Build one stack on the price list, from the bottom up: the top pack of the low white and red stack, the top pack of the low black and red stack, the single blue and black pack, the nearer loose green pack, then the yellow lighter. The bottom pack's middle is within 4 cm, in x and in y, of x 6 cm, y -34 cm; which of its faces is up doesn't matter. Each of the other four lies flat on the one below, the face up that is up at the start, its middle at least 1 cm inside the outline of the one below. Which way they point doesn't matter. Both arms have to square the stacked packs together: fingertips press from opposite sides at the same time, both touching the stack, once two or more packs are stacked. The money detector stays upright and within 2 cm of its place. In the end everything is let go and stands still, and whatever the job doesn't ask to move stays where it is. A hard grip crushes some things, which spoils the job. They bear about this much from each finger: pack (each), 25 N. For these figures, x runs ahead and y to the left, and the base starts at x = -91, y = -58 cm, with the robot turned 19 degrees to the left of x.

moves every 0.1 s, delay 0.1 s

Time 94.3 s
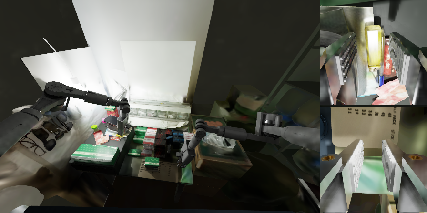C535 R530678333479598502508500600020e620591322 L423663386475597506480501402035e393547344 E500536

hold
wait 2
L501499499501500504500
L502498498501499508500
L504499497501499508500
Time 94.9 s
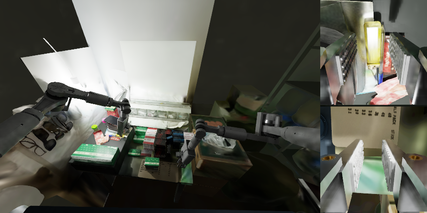C535 R530678333479598502508500600020e620591322 L423663384467594506481500402035e398548344 E500536

L504499499501500506500
L503499499501500505500
L504499498501500505500
L504499498501500505500
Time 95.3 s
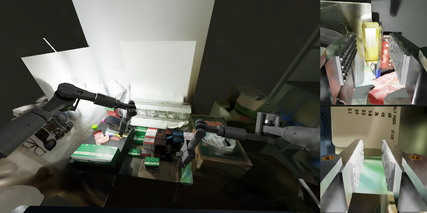C535 R530678333479598502508500600020e620591322 L424663383460591508481500402035e406549344 E500536

L504500498501500505500
L504500498501500505500
L504500498501500505500
L504500498500500505500
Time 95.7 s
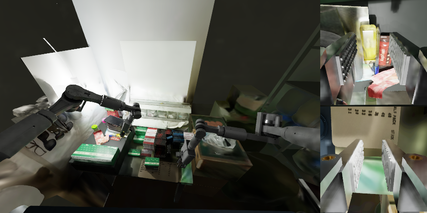C535 R530678333479598502508500600020e620591322 L425663383453588509481500402035e412550343 E500536

L503500499500500503500
hold
hold
hold
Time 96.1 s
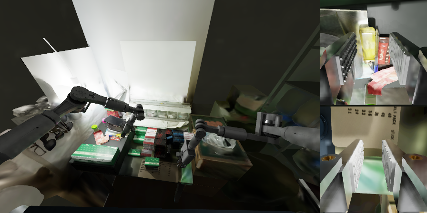C535 R530678333479598502508500600020e620591322 L426663382451587509481500402035e416552343 E500536

hold
L502501501500500501495
L503502501500500501495
L504503501500500500495
L503503501
L503504500
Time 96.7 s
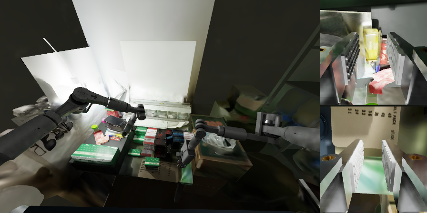C535 R530678333479598502508500600020e620591322 L428663383450586509481500402029e417553342 E500536

L503504500
L503503501
L502503501
L502503500
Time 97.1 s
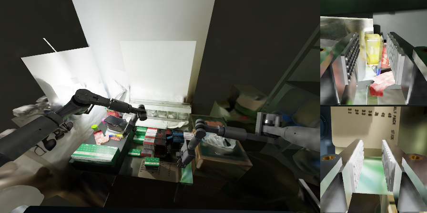C535 R530678333479598502508500600020e620591322 L429664384450586509481500402029e419554342 E500536

L501504500
L501504500
L501504500
L501503500
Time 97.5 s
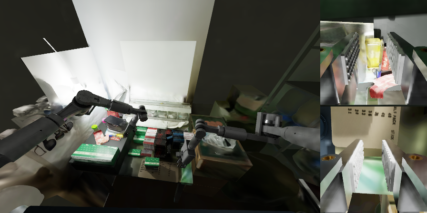C535 R530678333479598502508500600020e620591322 L429666384450586509481500402029e420555341 E500536

hold
hold
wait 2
L497502500
L496504500
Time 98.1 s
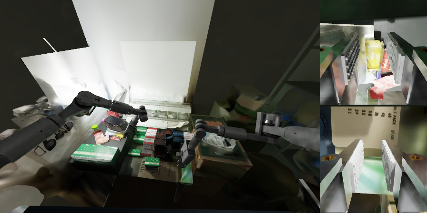C535 R530678333479598502508500600020e620591322 L429666384451586509481500402029e420556341 E500536

L496504500
L497502500
L496502500
L496502501501501500500
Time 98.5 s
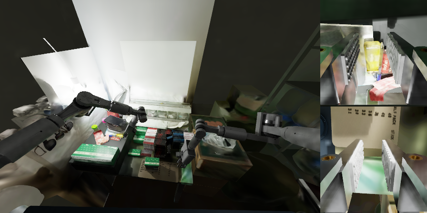C535 R530678333479598502508500600020e620591322 L428668384451586510481500402029e419556341 E500536

L496502501
L496501500
L497501500
L497501501
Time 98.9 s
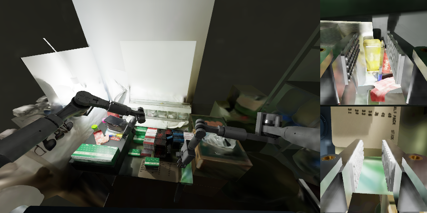C535 R530678333479598502508500600020e620591322 L426668384451586511480500402029e417556342 E500536

L496501501
L495501500
L495500500
L496500501
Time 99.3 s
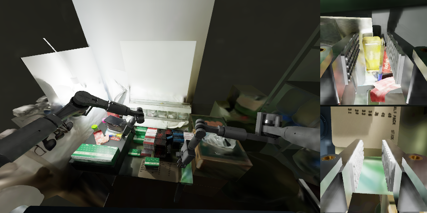C535 R530678333479598502508500600020e620591322 L424669384451586510480500402029e416556342 E500536

L497501501
L496501501
L497500501
L498500500500500500495
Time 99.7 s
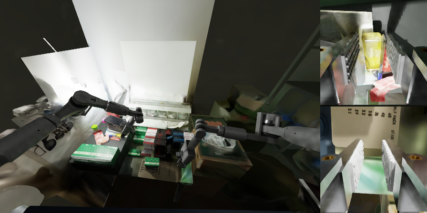C535 R530678333479598502508500600020e620591322 L423669385451586510480501402029e415556342 E500536

L499500500500500500495
L500500500500500500492
L500500500500500500492
L500500500500500500492
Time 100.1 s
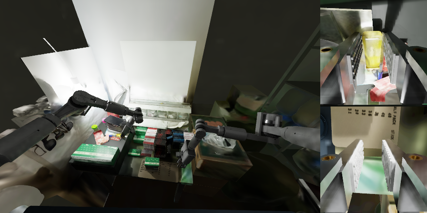C535 R530678333479598502508500600020e620591322 L423669385451586511480501402020e415556342 E500536

L500501500500500500495
L500500500500500500495
L500500500500500500495
L500500500500500500506
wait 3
L503496499
L506490498
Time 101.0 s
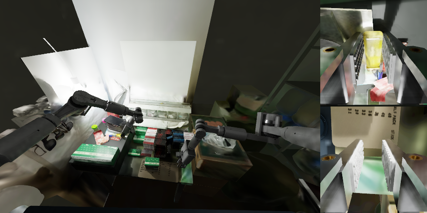C535 R530678333479598502508500600020e620591322 L423669384450586510480500402020e415555342 E500536

L507491498
L507491497
L507490495
L507489495
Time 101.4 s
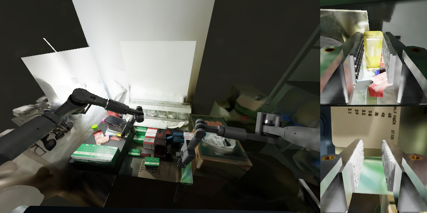C535 R530678333479598502508500600020e620591322 L426664382450586510480500402020e415552343 E500536

L507489495
L507489495
L505494497
L502498500
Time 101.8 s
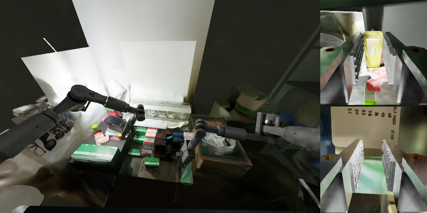C535 R530678333479598502508500600020e620591322 L428660380450586510480500402020e416549343 E500536

hold
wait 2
L505500496500502500500
L510500493500504500500
L511500492500504500500
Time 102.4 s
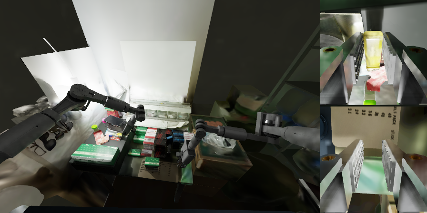C535 R530678333479598502508500600020e620591322 L430660379450586511477500403020e416549343 E500536

L508500494
L508500494500502500500
L510500493500503500500
L511500492
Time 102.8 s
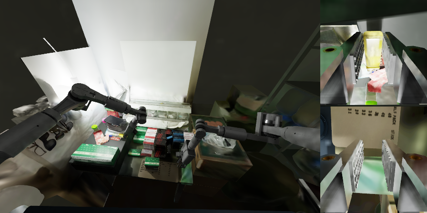C535 R530678333479598502508500600020e620591322 L433660376451586513473500404020e418548342 E500536

L511500492500502500500
L512500492500503500500
L512500492500503500500
L510500493
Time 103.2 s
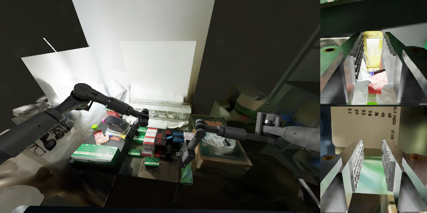C535 R530678333479598502508500600020e620591322 L438660372452586515470500405020e421548342 E500536

L509500493500502500500
L511500493500503500500
L512500492500503500500
L511500492
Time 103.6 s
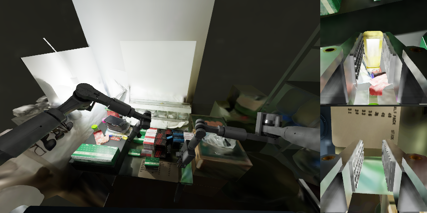C535 R530678333479598502508500600020e620591322 L443660369452586517467500406020e424547341 E500536

L511501492500502500500
L512501492500503500500
L511500492500503500500
L507500495
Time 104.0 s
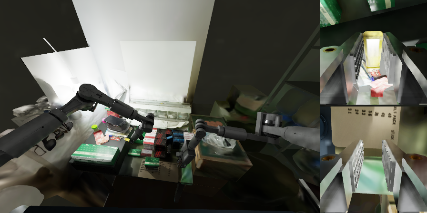C535 R530678333479598502508500600020e620591322 L447661365453586519463500407020e428548340 E500536

L507500495500501500500
L510500493500502500500
L512501492500503500500
L511501492
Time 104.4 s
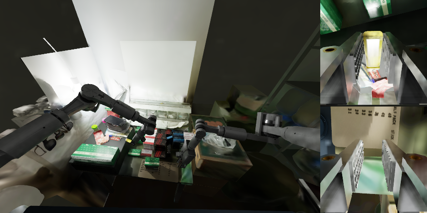C535 R530678333479598502508500600020e620591322 L451661362453586520460500408020e431548339 E500536

L511500492500502500500
L512500492500503500500
L512501492500503500500
L507501495
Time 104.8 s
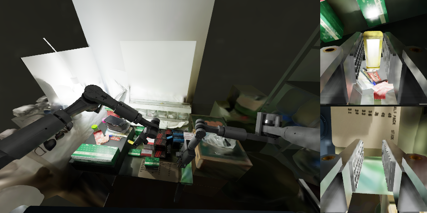C535 R530678333479598502508500600020e620591322 L456661359454586521457500410020e434548338 E500536

L506501495500501500500
L509501493500502500500
L512501492500503500500
L512501492
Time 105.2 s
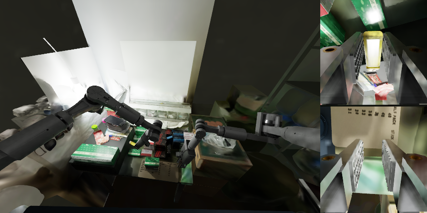C535 R530678333479598502508500600020e620591322 L459661356455586523454500411020e437548336 E500536

L511501491500502500500
L511501491500503500500
L511501492500503500500
L507501496
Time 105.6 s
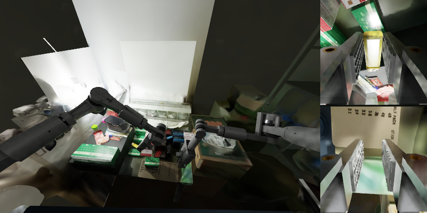C535 R530678333479598502508500600020e620591322 L464662352456586524451500413020e441549335 E500536

L507501495500501500500
L510501493500502500500e504507497
L511501492501503500500e505508497
L512502490
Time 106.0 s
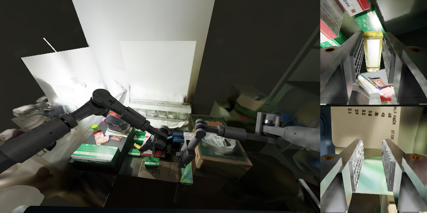C535 R530678333479598502508500600020e620591322 L468661350456586527449501414020e444550333 E500536

L512502490500502500500
L511502492500503500500
L511502492500503500500
L507501495
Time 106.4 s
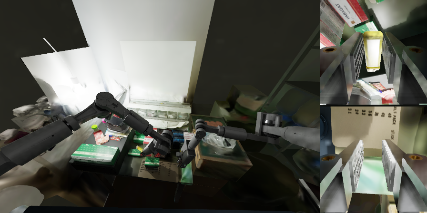C535 R530678333479598502508500600020e620591322 L472663346457586528446500416020e447552331 E500536

L507501495500501500500
L510502493500502500500
L511502492500503500500e505507496
L511502491500503500500e504508496
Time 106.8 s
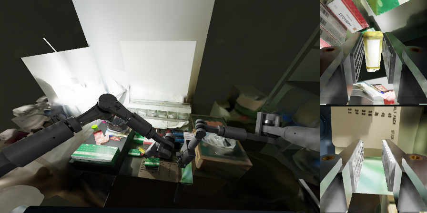C535 R530678333479598502508500600020e620591322 L476663344458586530443501418020e450553329 E500536

L512503490
L511502492499502500500
L510501493500503500500
L507501495
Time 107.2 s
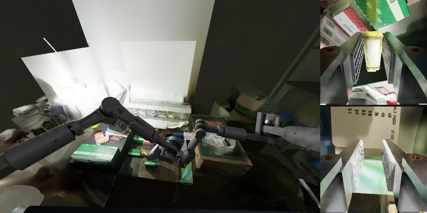C535 R530678333479598502508500600020e620591322 L481664340459586531440500420020e453555326 E500536

L506502495
L507501495500501500500
L507501495500502500500e501506498
L506501495e500507498
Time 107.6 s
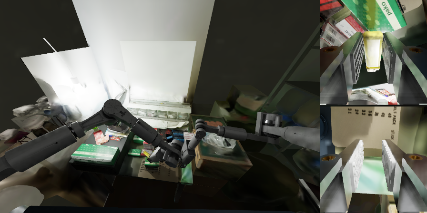C535 R530678333479598502508500600020e620591322 L484664339460586532439501421020e455556325 E500536

L506502494499501499500
L505502495499502500500
L504501496
L504501497
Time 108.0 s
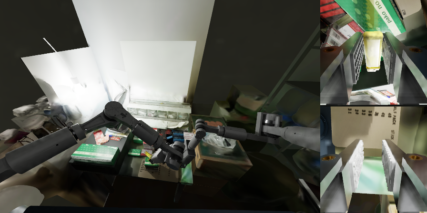C535 R530678333479598502508500600020e620591322 L486664336461586532438501422020e456558324 E500536

L504501498
L503501498500501500500
L503501497
L503500497
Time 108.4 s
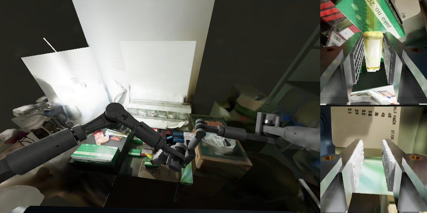C535 R530678333479598502508500600020e620591322 L487665335461586533437501422020e457559323 E500536

L504501496500501500500
L504502496
L503502496
R500502501e500503501 L504503497500501500500
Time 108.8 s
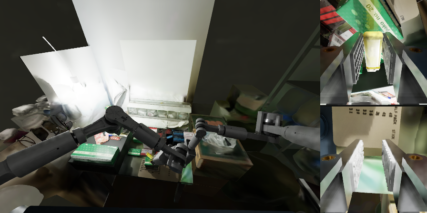C535 R530677332479598502508500600020e620591323 L488664334461586533437501423020e456562323 E500536

L504501497
Re500503502 L504503498500501500500
R500496500 L502501499
R500497501e500497499 L502502500
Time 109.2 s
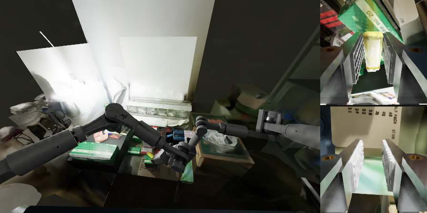C536 R531674332479598502508500600020e621589324 L490660333462586533435501424020e457560323 E500536

R501495500
R500495500
R500497499
hold
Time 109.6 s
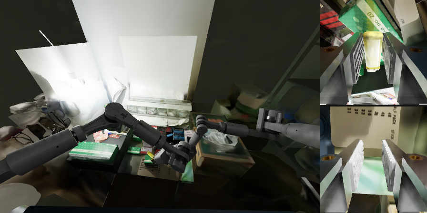C536 R530674333479598502509500600020e620589324 L489660334462586534435501424020e456561324 E500536

hold
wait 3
L500504499
L500507499
L501507498
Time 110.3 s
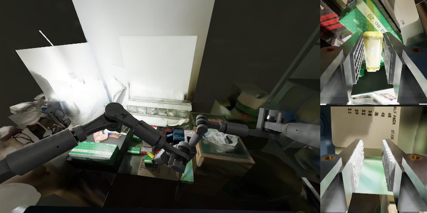C536 R530673333479598502510500600020e620590324 L489661333462586533435500424020e457562324 E500536

R500502501e499503501 L502507498
L500505499
L501507500
R500496500 L500505499
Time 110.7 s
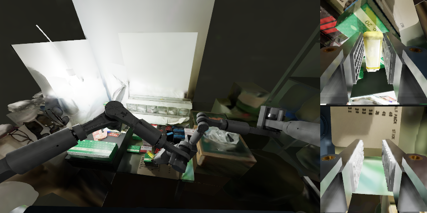C536 R531670334479598501508500600020e621587328 L491659333462586533435501424020e458560324 E500536

R500496500 L500504499
R500496500 L500504499
R500498500 L500505499
L501507500
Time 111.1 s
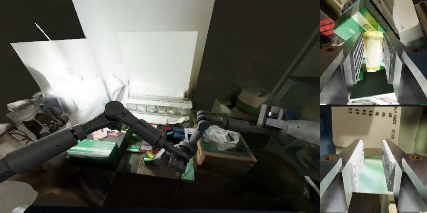C536 R532669332479598502508500600020e623588326 L492662331462586533435500424020e459562322 E500536

L501505500
R500497499 L500505500
L501506500
R500497500 L500504500
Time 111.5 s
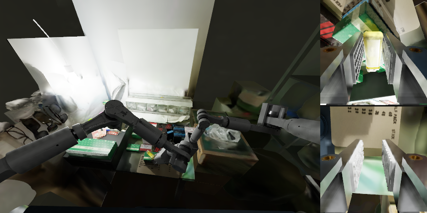C536 R531662331479598501508500600020e621581326 L491655330462586533435501424020e458555321 E500536

R500497500 L500504500
R500497500 L500504500
L500502500
hold
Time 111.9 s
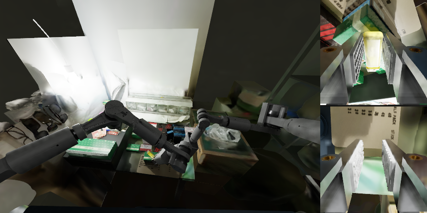C536 R531661331479598502508500600020e621581326 L491656330462586533435501424020e458555321 E500536

hold
hold
L500501500500500500517
L500501500500500500517
L500500500500500500514
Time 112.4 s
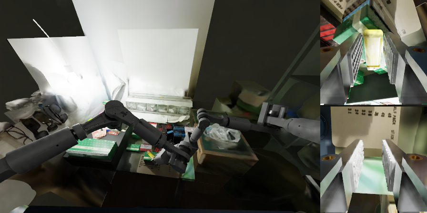C536 R531661331479598502508500600020e621581326 L491656330462586533435501424033e458555321 E500536

hold
hold
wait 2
L502495499
L504490497
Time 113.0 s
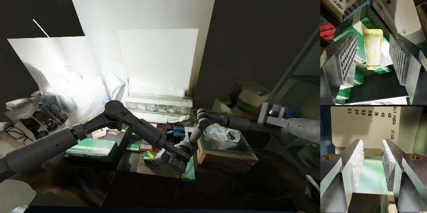C536 R531661331479598502508500600020e621581326 L491655330462586533435500424035e459555321 E500536

L503493498
L503492498
L505489497
L506488497
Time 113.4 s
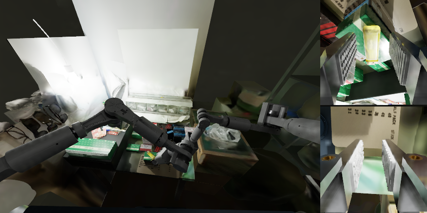C536 R531661331479598501508500600020e621581326 L493650328462587533435500424035e460551320 E500536

L505487497
R500502501 L504493498
L504491498
R500498500 L505489497
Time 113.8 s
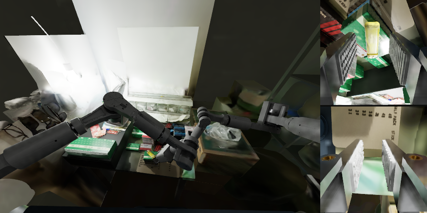C535 R529660333479598501508500600020e620582329 L493645328462587532436500423035e460546321 E500536

R500498499 L505487497
L505487498
L505490498
L503497499
